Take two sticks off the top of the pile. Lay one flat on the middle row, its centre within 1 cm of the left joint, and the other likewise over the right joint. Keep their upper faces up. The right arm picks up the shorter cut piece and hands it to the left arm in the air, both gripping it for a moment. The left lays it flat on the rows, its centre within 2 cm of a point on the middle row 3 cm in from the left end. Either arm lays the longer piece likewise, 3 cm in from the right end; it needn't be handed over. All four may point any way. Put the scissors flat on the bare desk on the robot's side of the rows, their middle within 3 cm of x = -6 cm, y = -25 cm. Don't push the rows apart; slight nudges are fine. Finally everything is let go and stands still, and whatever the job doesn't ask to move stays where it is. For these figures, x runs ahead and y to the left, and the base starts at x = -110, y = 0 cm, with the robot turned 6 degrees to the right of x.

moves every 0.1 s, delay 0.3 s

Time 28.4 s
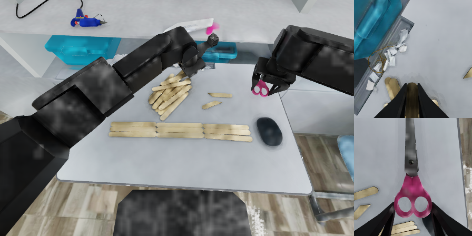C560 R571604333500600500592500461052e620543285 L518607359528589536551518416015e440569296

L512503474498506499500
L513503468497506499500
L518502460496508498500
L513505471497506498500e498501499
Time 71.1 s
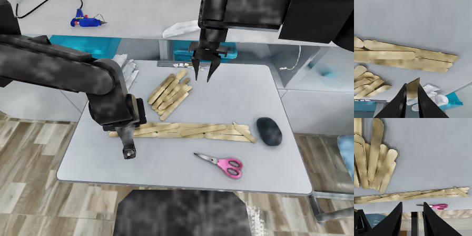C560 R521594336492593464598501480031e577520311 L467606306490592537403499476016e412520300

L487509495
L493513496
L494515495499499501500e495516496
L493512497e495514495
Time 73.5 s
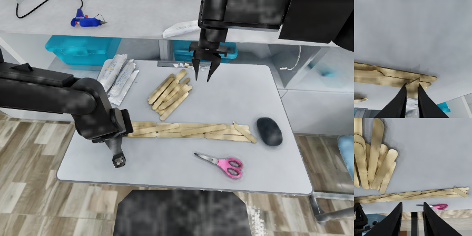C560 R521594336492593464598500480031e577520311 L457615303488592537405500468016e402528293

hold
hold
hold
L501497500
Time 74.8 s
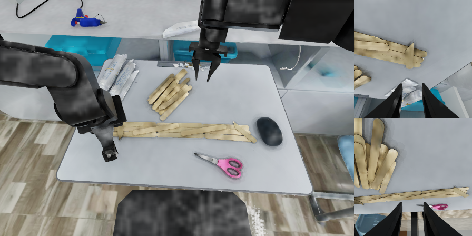C560 R521594336492593464598500480031e577520311 L456599303486593535406499466029e401516292

L502500497
L502499498
L502499498
L502500499
L501500500
L501500500
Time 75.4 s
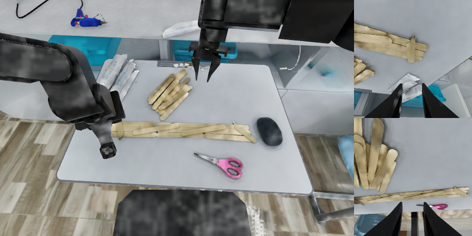C560 R521594336492593464598500480031e577520311 L456597304487592536406499467029e400514291

L501499500
hold
hold
hold
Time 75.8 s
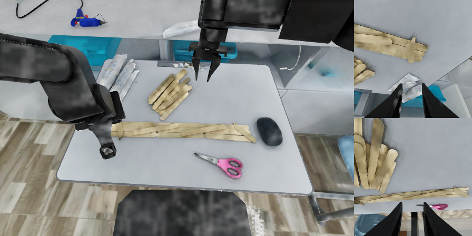C560 R521594336492593464598500480031e577520311 L456597303487592536406500467029e400514291

hold
hold
hold
hold
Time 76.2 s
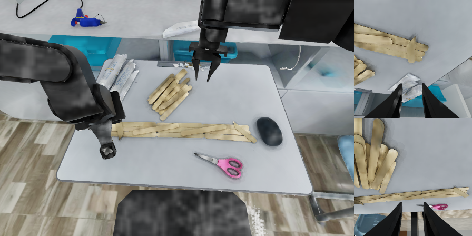C560 R521594336492593464598500480031e577520311 L456597303487592536406500467029e400514291

hold
hold
hold
hold
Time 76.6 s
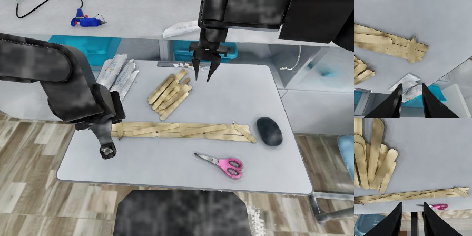C560 R521594336492593464598500480031e577520311 L456597303487592536406500467029e400514291

done
